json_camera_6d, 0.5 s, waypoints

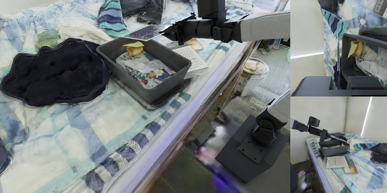R 60 -234 659, -61 -29 74, 24 82 52, 2. Camera 612, 0 -65 -76
{"arm": {"position": [0.060, -0.234, 0.659], "rotation": [0.758, -0.495, 0.425, 0.244, 0.819, 0.519], "gripper": 0.002}}

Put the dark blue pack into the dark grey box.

{"arm": {"position": [0.017, -0.198, 0.673], "rotation": [0.769, -0.489, 0.412, 0.323, 0.853, 0.409], "gripper": 0.000}}
